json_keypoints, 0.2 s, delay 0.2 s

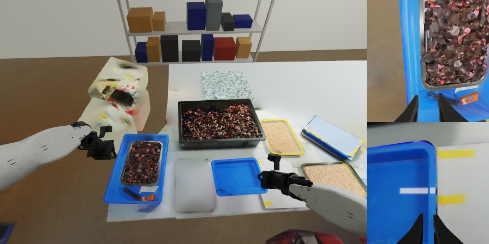R 506 -276 80, 56 20 -80, 5 -98 -21, 11. L 569 380 154, 13 -21 -97, -5 -98 20, 22. Base. Camera 158 61 848, 66 1 -75, 0 -100 -1
{"right": {"points": [438.8, -300.0, 176.3, 505.4, -260.6, 83.2, 506.9, -291.0, 76.7]}, "left": {"points": [554.3, 405.1, 270.0, 568.3, 359.4, 158.0, 570.3, 400.7, 149.3]}, "base": [0.0, 0.0, 0.000]}

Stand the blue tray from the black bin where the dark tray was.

{"right": {"points": [438.8, -296.2, 161.5, 505.9, -261.1, 67.9, 507.0, -280.5, 63.5]}, "left": {"points": [554.1, 405.1, 270.0, 568.3, 359.8, 157.9, 570.3, 400.4, 149.4]}}
